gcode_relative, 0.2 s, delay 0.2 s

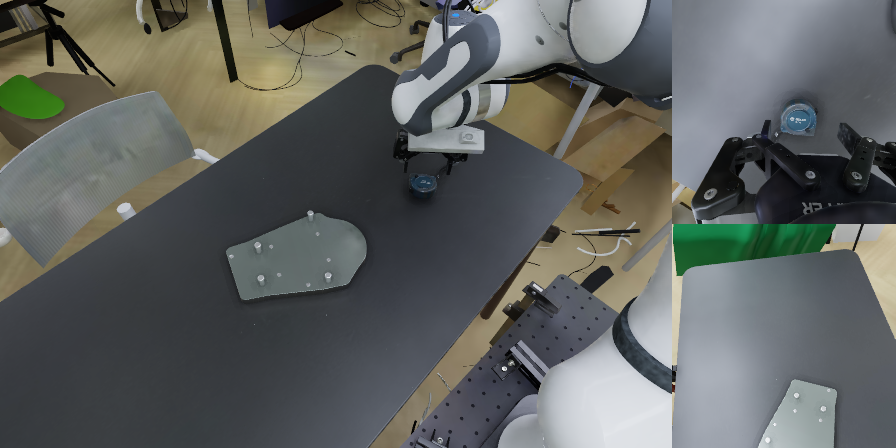R 499 -287 81, -3 -1 -100, 72 69 -3, 87. Camera 132 292 781, 45 -39 -81, -66 -76 0

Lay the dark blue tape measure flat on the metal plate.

G91 G1 X0.2 Y-0.4 Z-0.1 A-0.1 B0.0 C0.2 S87.2
